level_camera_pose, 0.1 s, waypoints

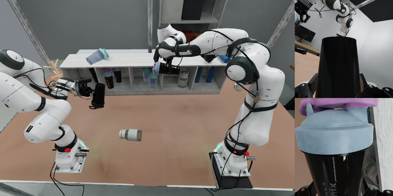R 170 615 930, 23 96 17, 20 -21 96, 77. L -352 695 748, 89 -18 -42, -46 -44 -77, 77. Camera 967, -1 70 71, 100 1 0
R542654482523596517520479596077 L412674437589482458454456423077

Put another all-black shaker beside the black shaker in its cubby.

R543652482526595518525476594036 L411669441588469463452454425037
